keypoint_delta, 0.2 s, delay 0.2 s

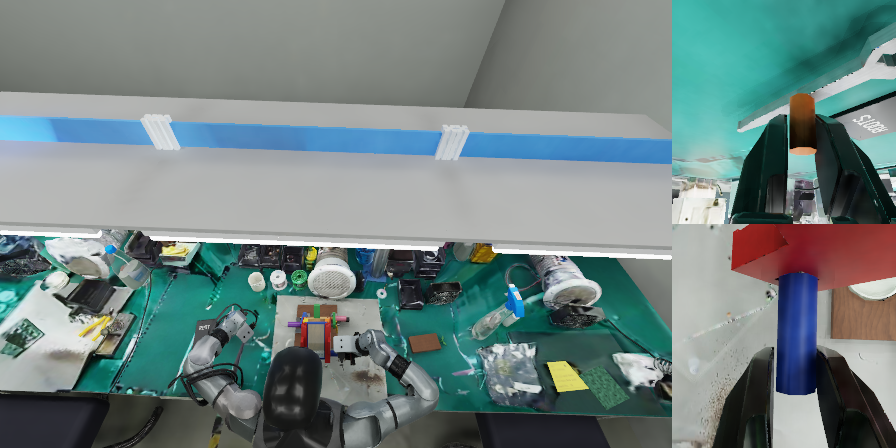R 46 998 259, -52 85 -2, -3 0 100, 19. L -390 1055 390, -43 85 29, -62 -4 -79, 14. Camera 1090, 2 76 64, 100 -2 0

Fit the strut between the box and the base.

R500500500500500504501500495 L495445497549516521533509498
